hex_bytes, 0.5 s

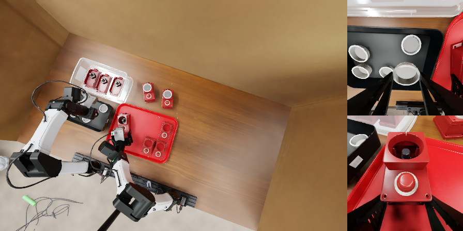R -313 920 -2, -3 70 72, 100 0 3, 67. L -487 856 108, 0 100 0, 95 0 -32, 52. Camera 944, 0 99 11, 100 0 0

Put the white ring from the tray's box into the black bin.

800800800800800800B9A7E777C94B7FF80C83782C
